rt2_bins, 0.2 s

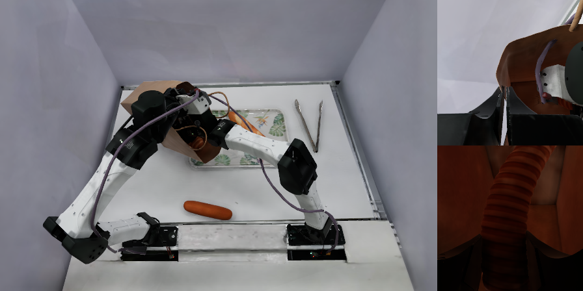R 345 197 189, 42 76 -49, 84 -54 -11, 45. L 336 179 429, 95 -25 -20, -29 -43 -85, 3. Camera -162 32 969, 50 1 -87, -1 -100 -2

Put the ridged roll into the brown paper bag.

0 133 133 123 130 121 129 149 128 128 128 128 128 128 255
